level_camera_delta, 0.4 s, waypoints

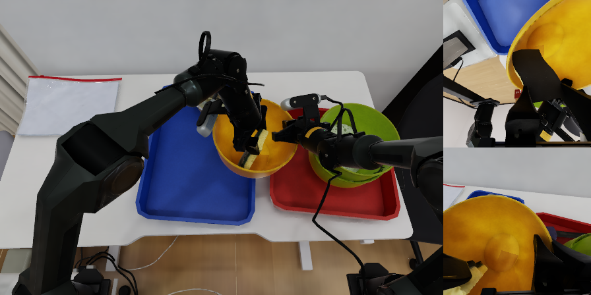R 178 652 398, -23 69 69, 97 7 25, 8. L 84 592 320, 37 92 -15, 31 3 95, 55. Camera 849, 0 89 45, 100 0 0

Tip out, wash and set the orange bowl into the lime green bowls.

R500501499501500500492 L520570550521507514463
